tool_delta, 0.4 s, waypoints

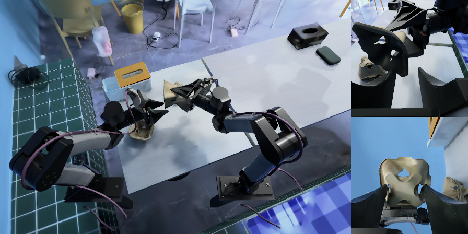R 4 653 471, -82 3 57, 1 100 -3, 66. L -42 663 415, 89 -6 45, 45 -3 -89, 39. Camera 858, 1 87 49, 100 -1 0

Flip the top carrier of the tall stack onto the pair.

R500500500500500500485 L513494520501504500499
